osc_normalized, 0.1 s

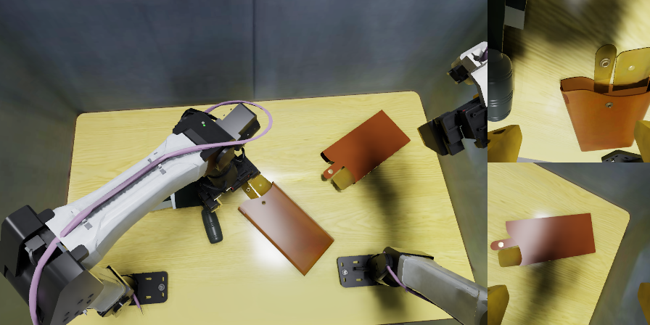R 269 -350 299, 46 0 -89, 40 -89 21, 93. L 205 33 97, -21 -18 -96, 56 -83 3, 79. Camera 94 17 697, 28 -2 -96, -7 -100 0

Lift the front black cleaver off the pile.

[0.000, 0.000, 0.000, 0.000, 0.000, 0.000, -1.00, -0.049, 0.073, -0.001, 0.021, -0.029, -0.078, -0.47]
